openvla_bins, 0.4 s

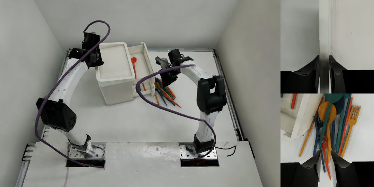R 157 -58 1030, -38 27 88, 75 -47 47, 17. L -240 -170 890, -18 -25 95, 97 -21 13, 15. Camera 950, 0 -50 -87

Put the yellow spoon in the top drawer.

128 133 136 128 128 128 46 128 128 128 128 128 128 0
